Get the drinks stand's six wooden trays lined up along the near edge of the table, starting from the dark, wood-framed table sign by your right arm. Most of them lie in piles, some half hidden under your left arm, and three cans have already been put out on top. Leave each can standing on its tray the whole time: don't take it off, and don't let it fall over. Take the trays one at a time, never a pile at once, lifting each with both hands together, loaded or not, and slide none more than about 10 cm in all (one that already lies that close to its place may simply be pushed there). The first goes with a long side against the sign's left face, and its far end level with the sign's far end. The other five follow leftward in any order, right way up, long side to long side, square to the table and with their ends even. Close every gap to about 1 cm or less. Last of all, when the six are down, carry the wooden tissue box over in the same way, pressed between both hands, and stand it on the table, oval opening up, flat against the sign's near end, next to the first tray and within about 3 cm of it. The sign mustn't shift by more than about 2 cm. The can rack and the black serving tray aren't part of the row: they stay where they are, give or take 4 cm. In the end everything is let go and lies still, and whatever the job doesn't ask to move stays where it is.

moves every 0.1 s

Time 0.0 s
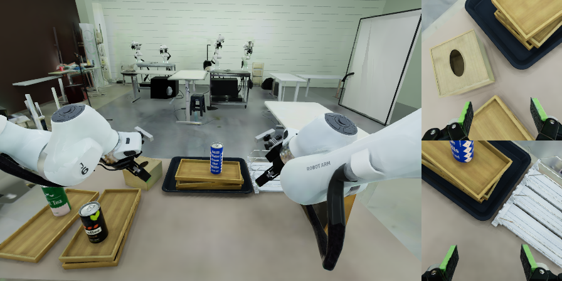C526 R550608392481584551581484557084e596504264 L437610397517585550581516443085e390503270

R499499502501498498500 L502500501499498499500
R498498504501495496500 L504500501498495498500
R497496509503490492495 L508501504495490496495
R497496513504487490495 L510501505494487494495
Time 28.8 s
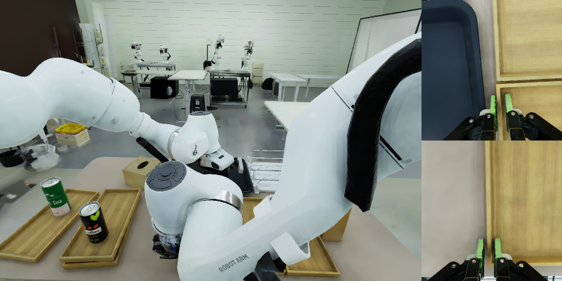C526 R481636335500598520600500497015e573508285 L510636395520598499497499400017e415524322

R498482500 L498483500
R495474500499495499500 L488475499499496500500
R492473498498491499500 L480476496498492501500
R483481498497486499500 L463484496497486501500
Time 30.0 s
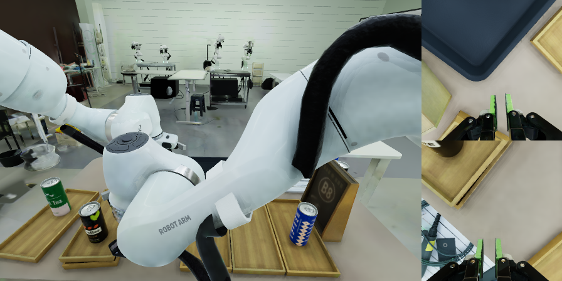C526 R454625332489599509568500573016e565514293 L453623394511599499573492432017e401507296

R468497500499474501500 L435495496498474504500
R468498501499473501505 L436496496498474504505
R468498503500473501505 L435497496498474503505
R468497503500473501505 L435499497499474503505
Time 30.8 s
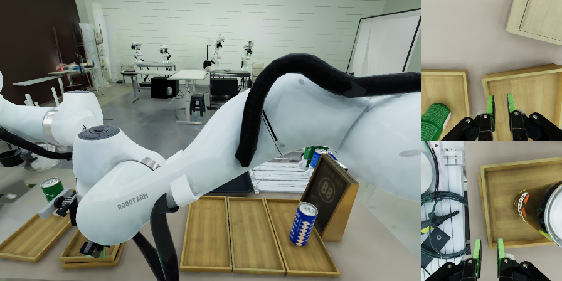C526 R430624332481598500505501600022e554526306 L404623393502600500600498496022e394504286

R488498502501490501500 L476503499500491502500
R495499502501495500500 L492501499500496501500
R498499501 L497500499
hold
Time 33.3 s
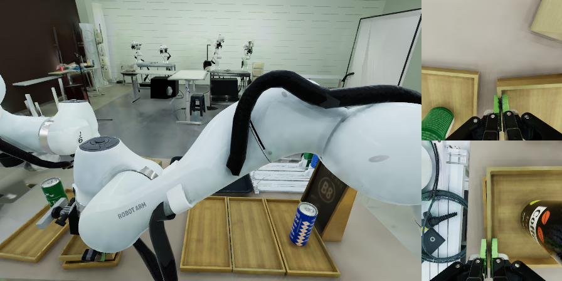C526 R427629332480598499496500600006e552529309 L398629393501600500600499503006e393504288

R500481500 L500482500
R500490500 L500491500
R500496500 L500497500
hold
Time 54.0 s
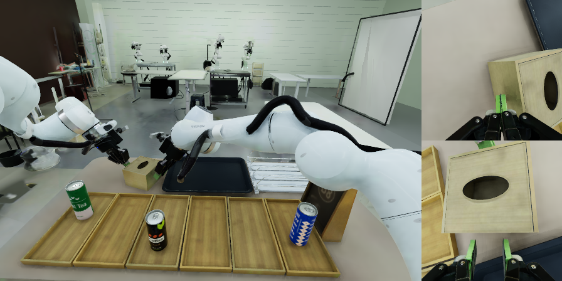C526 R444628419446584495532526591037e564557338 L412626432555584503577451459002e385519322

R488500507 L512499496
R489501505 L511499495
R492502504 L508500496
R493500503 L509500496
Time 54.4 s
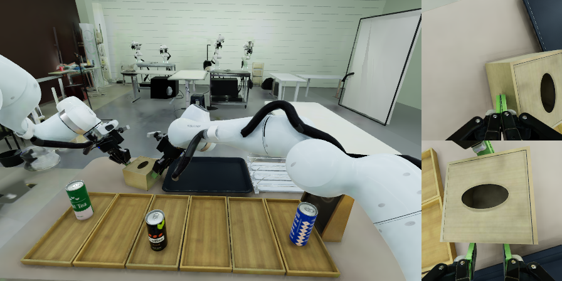C526 R443628420447585494531527591037e560560338 L413626432554584505578453459001e386518321

R494494502 L510494495
R494487502 L510488495
R494482502 L510482495
R493481502 L509482494
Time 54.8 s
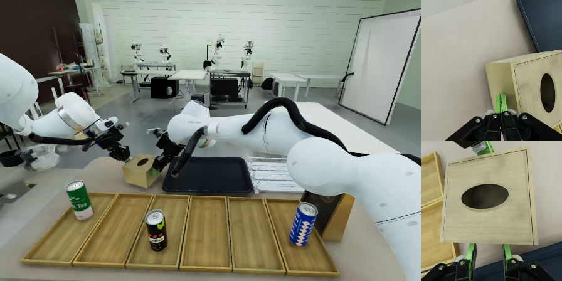C526 R443624420447585494531526591037e560559337 L413621432554584505578453459001e386517319

R493489502 L509490494
R493496502 L509497495
R494499502 L510500495
R494498502 L510500495
R494498502 L510499495
R494498502 L510499495
R494498502 L510499495
R494498502 L510499495
R498493498 L514495491
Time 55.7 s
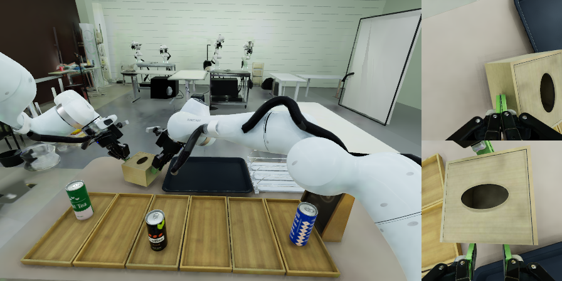C526 R443622420447585494531526591037e560559337 L413620432554584505578453459001e386517318

R502489493 L518490486
R513480483 L528482475499500498500
R520475476500500502500 L535477467500499498500
R532472468 L547474458500498498500
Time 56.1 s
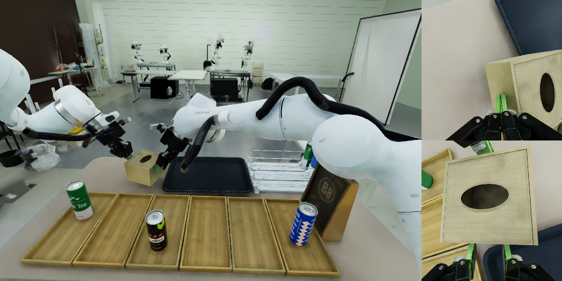C526 R449616414448585493531526591037e569546335 L419614426554584505578452459001e389512311

R537472464501499502500 L553474455
R542475462501499502500 L557477453499498499500
R542477463501498503500 L558480454
R544479465501498503500 L559483454499497499500
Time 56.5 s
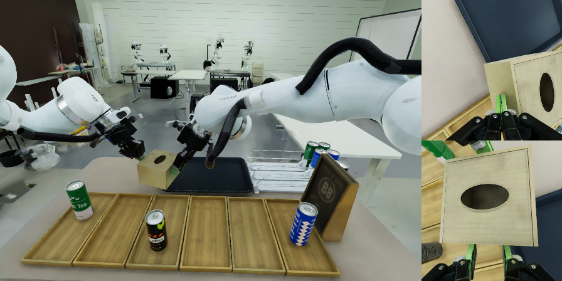C526 R471606397448585491527526592037e587523320 L440603407554584507579453462001e395505291

R545480465501499503500 L560485455499497498500
R545481465501499502500 L561487455500498498500
R544481465501498503500 L561488456500498499500
R541481469500498503500 L562488456499497499500
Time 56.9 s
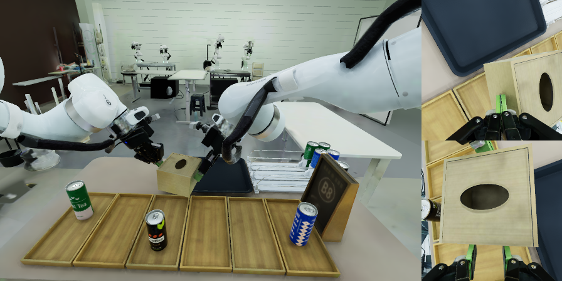C526 R493601382448585489524526593037e590509296 L462597391554584510581452465001e398503277

R523485480 L540493472
R520485480501499502500 L540494472
R508486486501499503500 L527497481
R528484479501498503500 L545492471500498499500
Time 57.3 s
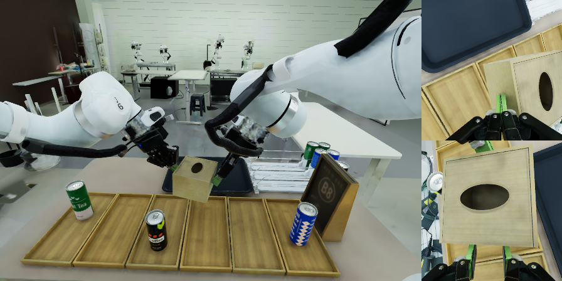C526 R505599374449585488522526594037e573507271 L474595383554584510581452467001e399504270

R533483473501498503500 L550491465500497499500
R547482465501497503500 L565490456500497499500
R546483465501498503500 L563490457500497499500
R542484468501498503500 L560491460499497499500
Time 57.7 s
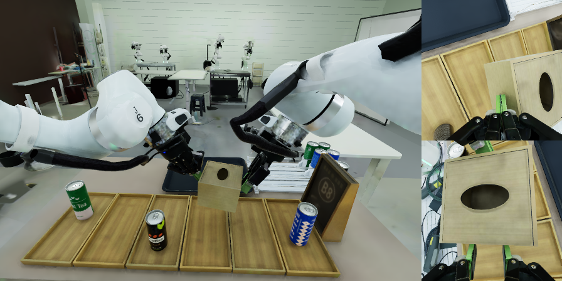C526 R527594361449585487519526595037e569510252 L496591368553584513583452471001e401504264

R544484469500497503500 L562490461500497499500
R545484469500496502500 L563489461500497499500
R546485469500496502500 L564490462499497499500
R546486470501497502500 L564491463499497499500
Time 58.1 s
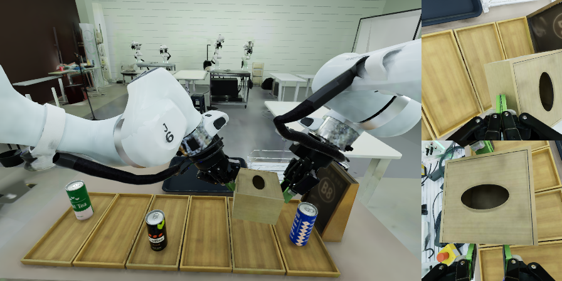C526 R550590348449585484514526596037e569514241 L518587353552584515584452475001e404505264

R546486471501497501500 L565491464500497499500
R546488471500496501500 L565493465500496499500
R547489472499496502500 L566493466500496499500
R548492474499496503500 L562496471500497499500
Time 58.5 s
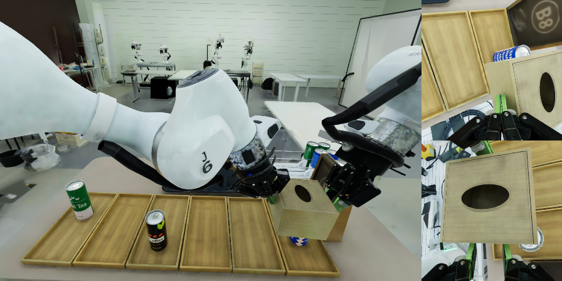C526 R574588336450585482509526596037e571515236 L542586340550584518586453479001e409505273

R524494485500497503500 L543496482
R525496484500497502500 L535496485499499498500
R510497490 L530496487500498497500
R530500483499497502500 L549499478500498497500
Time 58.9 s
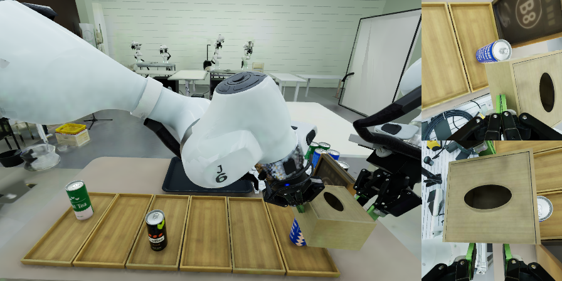C526 R586587331450585481507526596038e572515235 L553585335550584519586453481001e411507288

R540504484500497502500 L559505477500498498500
R549513484499497502500 L568513477500499498500
R544518490499498503500 L564516486500498498500
R534529501499498502500 L553525497
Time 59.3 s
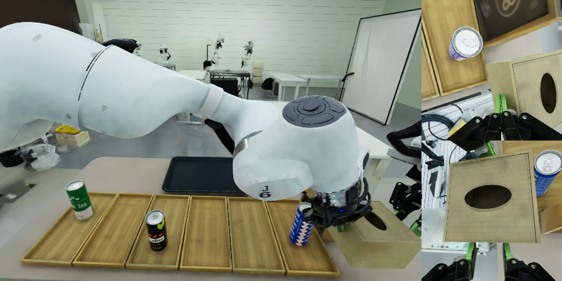C526 R609595325452585479504525597038e578511242 L577594327549585521587453485001e429520305

R530537506 L549533503
R520547513 L540544512500502497500
R514552516 L533548515500502497500
R502545516 L522541515500502497500
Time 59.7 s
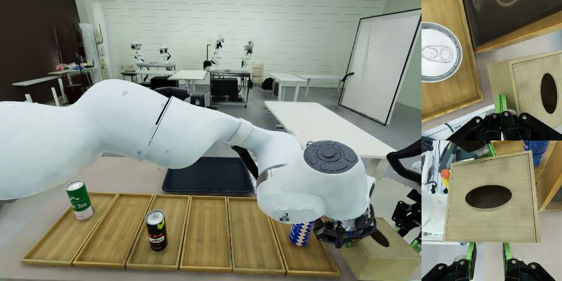C526 R621614330452585479504526597038e588505255 L588614332549585521587454484001e442534311

R496536514 L515531512500501497500
R490521510 L510516508501501497500
R489514507 L508509504500501497500
R489509504 L508504502500501497500
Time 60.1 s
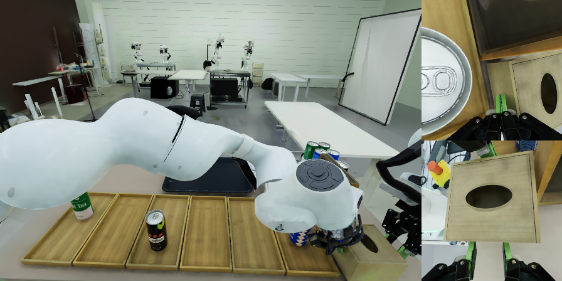C526 R622623333452585479504526597038e594504263 L589623336549585521587454484001e446539313

R488508505 L508503503
R488508506 L508503503
R488508506 L507503503
R488504504 L507501501
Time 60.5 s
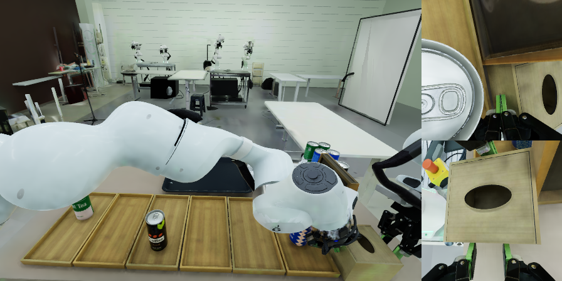C526 R622627335452585479503526597038e596504266 L589626338549584521587453484001e446540314

R488501502 L507499499
R488500501 L508497497
R489500501 L508497497
R489500501 L508497497
R489500501 L508497497
R489500501 L508497497
R489500501 L508497497
R495500501 L501496497
R501499501 L495496497
R505492501 L492489497
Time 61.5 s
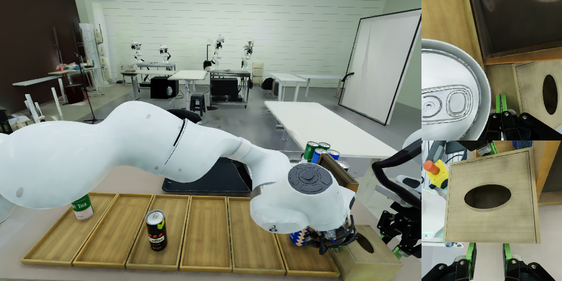C526 R621627335450584479503526597038e597504267 L589626338551584521586452484001e446540314

R509485502 L490482499
R508471501500501500505 L493471499500500500514
R504464499500501500505 L496464498
R504464499500500499512 L496466498499500500516
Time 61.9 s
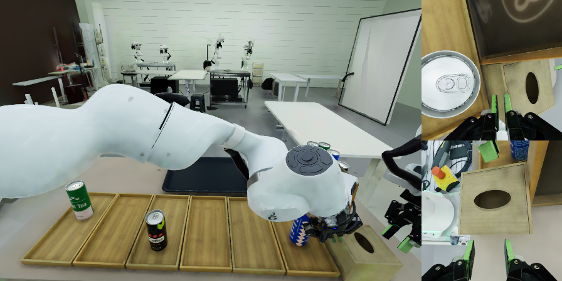C526 R623618336449584480504525597043e595504263 L587616339552583521586451484013e441534312

R507471499499500499508 L495472498499500501506
R510479500499500500517 L493480498499501500525
R511480500499500500510 L493481498500501500521
R511481500499499500519 L492482499500501500539
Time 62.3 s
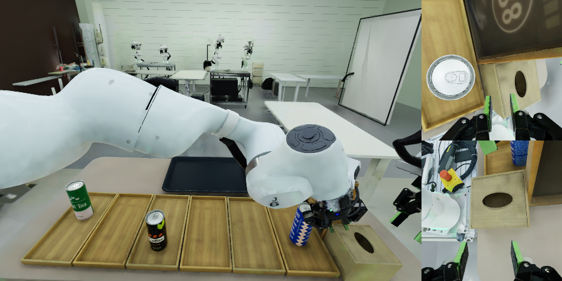C526 R626607335449584480504526597061e594504260 L585606339551583521586451484031e438529311

R510483500499499499511 L492484498500501501529
R510486500500500499519 L493486498499501500538
R510487500500500500511 L493487498499500500528
R508490499500500500513 L494490498500500500526
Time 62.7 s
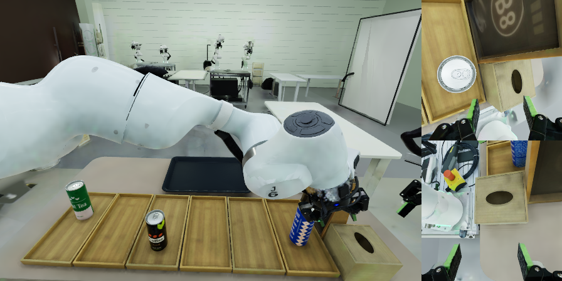C526 R630601335450584480503526597079e594504260 L582599339551583521586451484073e435526310

R507492500499500500507 L496493497500501500517
R504497500 L498497497500501500507
R502499500 L498500499
R502499500
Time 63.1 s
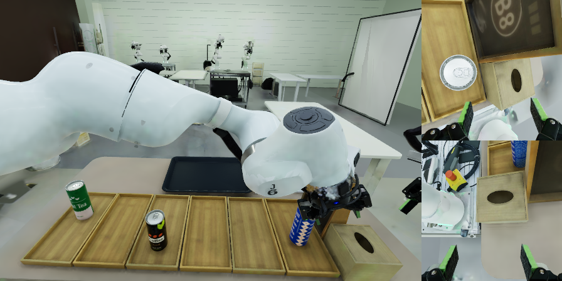C526 R630600335449584479503526596085e594504261 L582598339551583521586452484085e434525309

R502499500
R502499500
R502499500
hold
hold
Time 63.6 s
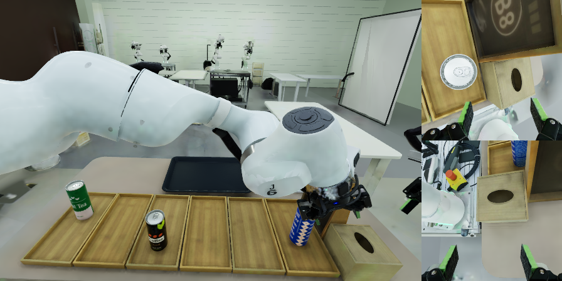C526 R631600335450584479503526596085e594504261 L581598338551583521586451483085e434525309

hold
hold
hold
hold
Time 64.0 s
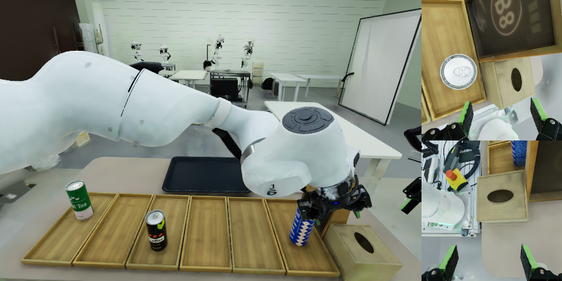C526 R631600335450584479503526596085e595504261 L581598338551583521586451483085e434525309

hold
hold
hold
hold
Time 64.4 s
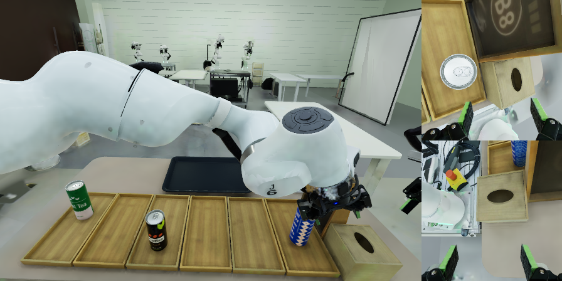C526 R631600335450584479503526596085e595504261 L581598338551583521586451483085e434525309

hold
hold
hold
hold
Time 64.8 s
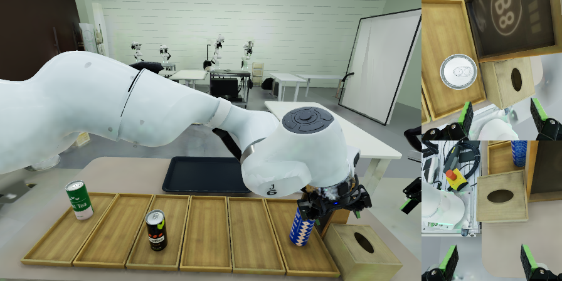C526 R631600335450584479503526596085e595504261 L581598338551583521586451483085e434525309

done
